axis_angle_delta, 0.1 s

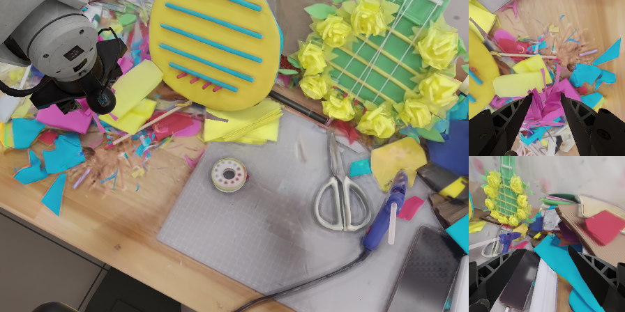R 358 -303 163, 77 21 -60, 28 -96 2, 82. L 351 343 81, 11 11 -99, -91 42 -6, 52. Camera 114 -21 811, 31 16 -94, 45 -89 0

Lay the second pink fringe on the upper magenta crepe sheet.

left position: 1.8 4.0 0.1; rotation: -0.12 -0.01 0.99 24.5; gripper: 4.5
